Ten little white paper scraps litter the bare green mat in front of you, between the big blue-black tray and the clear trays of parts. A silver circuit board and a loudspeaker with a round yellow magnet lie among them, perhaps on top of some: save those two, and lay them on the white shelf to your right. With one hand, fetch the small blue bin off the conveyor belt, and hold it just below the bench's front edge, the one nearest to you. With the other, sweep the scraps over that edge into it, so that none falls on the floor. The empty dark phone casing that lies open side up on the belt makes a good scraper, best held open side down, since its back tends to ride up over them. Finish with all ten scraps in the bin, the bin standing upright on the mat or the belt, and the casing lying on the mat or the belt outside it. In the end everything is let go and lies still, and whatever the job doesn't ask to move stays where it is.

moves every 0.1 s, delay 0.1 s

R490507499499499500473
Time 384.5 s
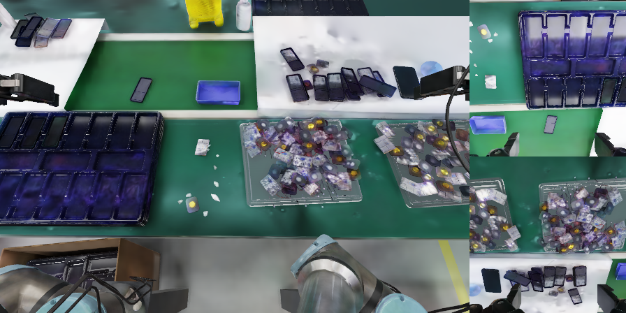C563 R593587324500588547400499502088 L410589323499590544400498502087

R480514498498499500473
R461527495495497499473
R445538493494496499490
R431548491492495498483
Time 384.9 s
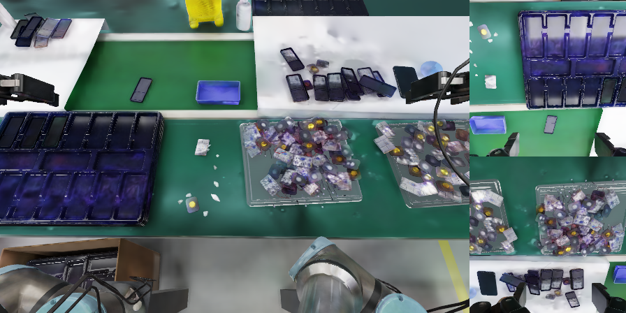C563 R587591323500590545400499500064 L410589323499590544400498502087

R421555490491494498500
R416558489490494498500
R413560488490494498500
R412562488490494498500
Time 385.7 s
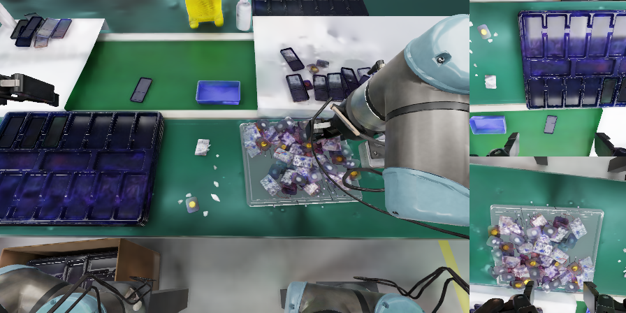C563 R547619319498596529401501490060 L410589323499590544400498502087

R410563487490493498500
R410563487490493498500
R410563487490494498500
R410563487490494498500
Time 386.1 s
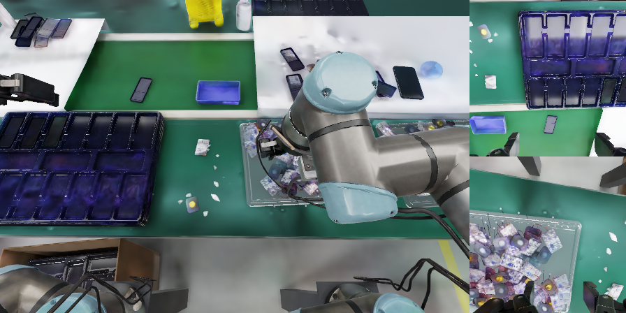C563 R525634316498598520401501484060 L410589323499590544400498502087

R410562487490494498500
R410562488490494498500
R410562488490494498500
R410562488489493498500
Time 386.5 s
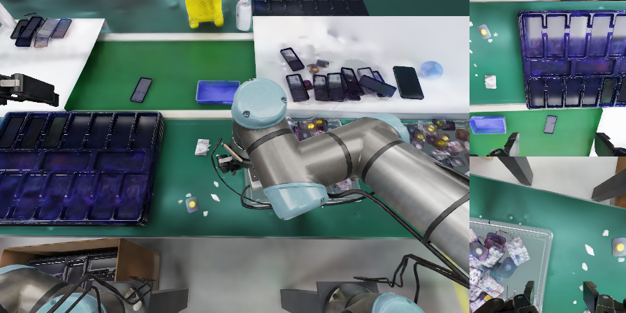C563 R503649313499599512402501479060 L410589323499590544400498502087

R410562488489493499500
R416561489491494499500
R422560490492495499500
R434557492495497499500
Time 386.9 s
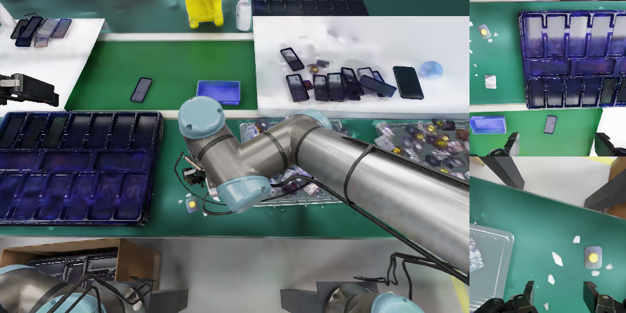C563 R483664311499600503404500474060 L410589323499590544400498502087

R443554493497498500500
R456545495
R466537496
R478525497
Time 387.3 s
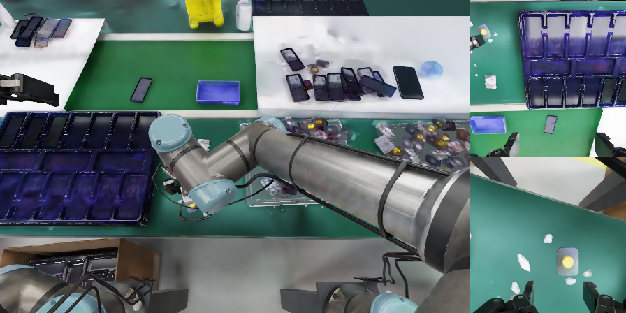C563 R470676309500600500404500472060 L410589323499590544400498502087

R486516499
R492509500
R496504500
R498502500
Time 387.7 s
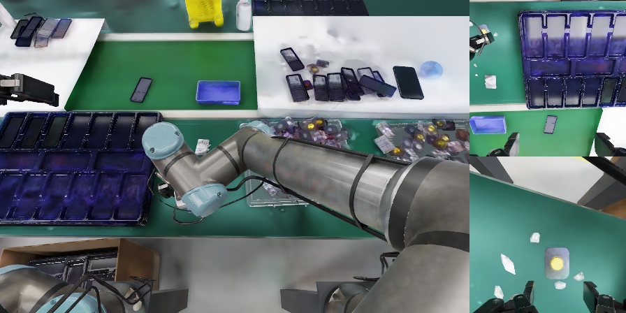C563 R467680309500600500404500472060 L410589323499590544400498502087

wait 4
R502507493
R505515485
R506522482
R507527481
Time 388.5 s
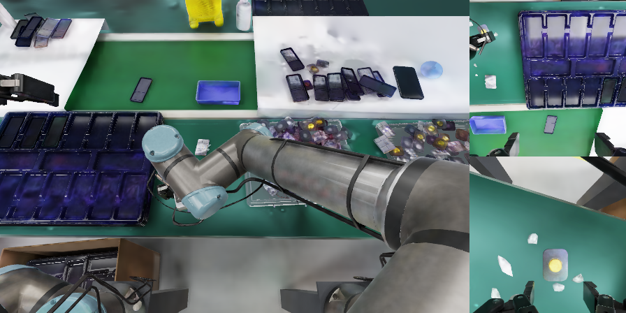C563 R467682307499600501404499472060 L410589323499590544400498502087

R505526486
R504525491
R502518494
R502512497
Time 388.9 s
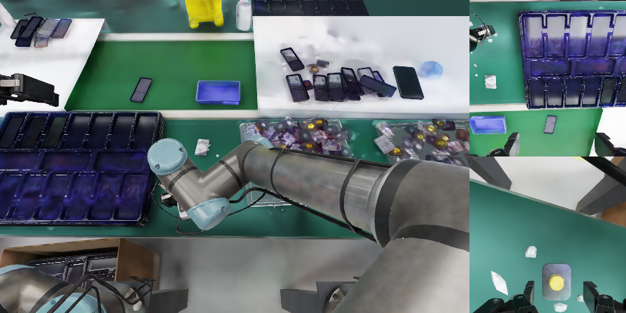C563 R468688304499600501404499472060 L410589323499590544400498502087

R501507498
R501504499
R501502499
hold
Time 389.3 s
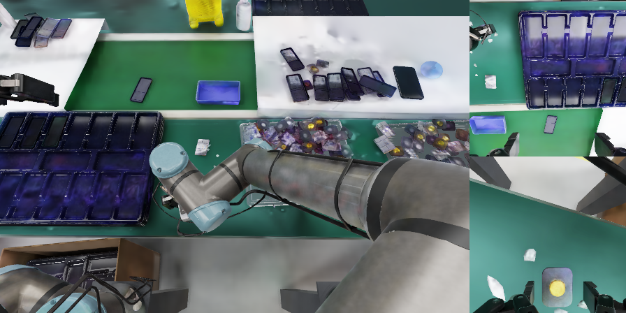C563 R468690304499600501404499472060 L410589323499590544400498502087

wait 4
R500501500500500500494
R500503500500500500494
R500503500500500500488
R500502500500500500488
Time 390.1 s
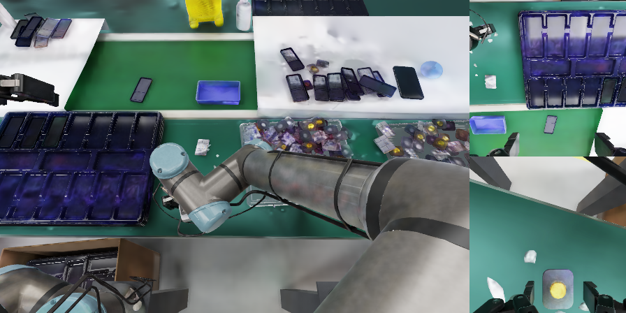C563 R468690303499600500404500472057 L410589323499590544400498502087

R500501500500500500484
R500501500500500500487
R500500500500500500472
R500500500500500500474
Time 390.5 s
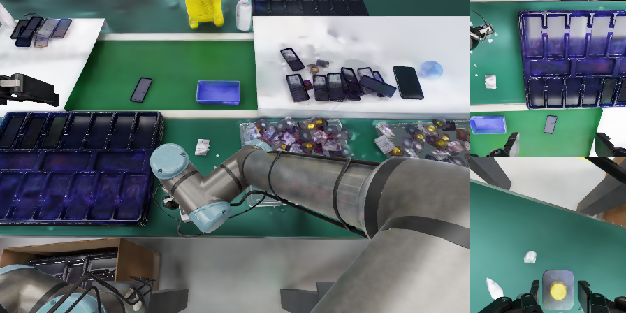C563 R468691303499600500404500472044 L410589323499590544400498502087

R500500500500500500479
R500500500500500500482
R500500500500500500486
R500500500500500500486
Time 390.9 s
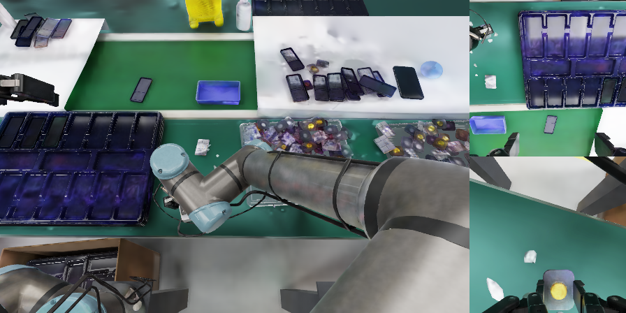C563 R468691303500600500404500472037 L410589323499590544400498502087

R500500500500500500486
hold
R500488501
R500475501
R507465515
R513458530
R524462553
R532468571
